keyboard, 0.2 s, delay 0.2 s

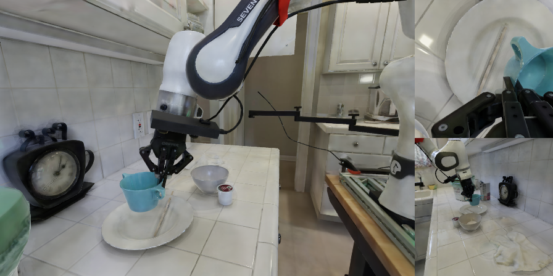R -116 221 449, -24 97 -7, -91 -25 -33, 4. Camera 324, -1 24 97, 100 2 0

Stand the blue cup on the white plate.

> f1 x4
